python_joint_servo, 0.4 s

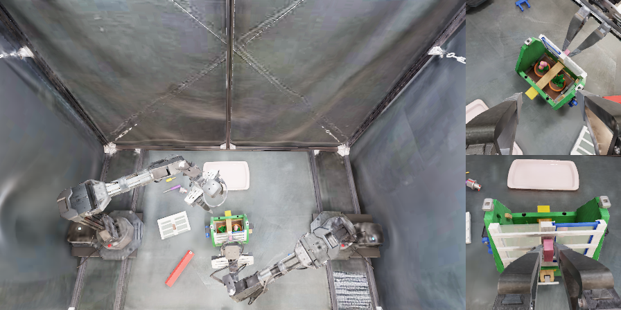R joints 28 34 -13 -54 96 120, -41 -12 139, 86 7 -50, 8 -100 1, 10. L joints 27 -1 7 -40 69 72, 71 43 257, -42 -52 -74, -80 61 3, 62. Camera -208 8 1243, 44 -2 -90, 0 -100 3
right.servo_j([0.482, 0.599, -0.223, -0.943, 1.683, 2.099])
right.gripper.move(0.010)
left.servo_j([0.479, -0.013, 0.117, -0.696, 1.199, 1.263])
left.gripper.move(0.062)

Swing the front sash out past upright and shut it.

right.servo_j([0.398, 0.496, -0.184, -0.775, 1.559, 2.006])
right.gripper.move(0.000)
